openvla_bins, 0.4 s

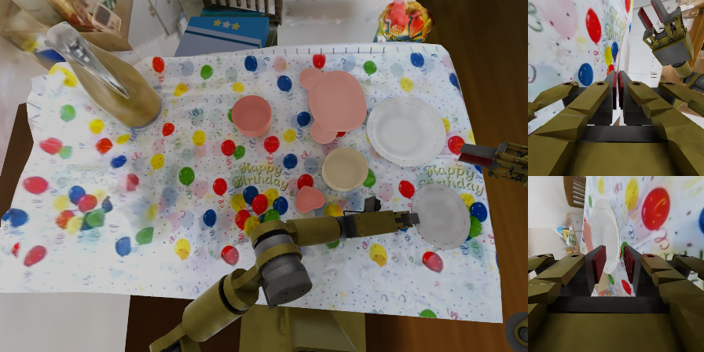R 478 -52 550, -65 -34 68, 48 50 72, 25. L 324 95 523, 91 0 41, 39 -28 -88, 2. Camera 621, -7 -24 -97

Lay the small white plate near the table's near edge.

128 128 128 127 129 129 76 134 136 158 127 118 131 0
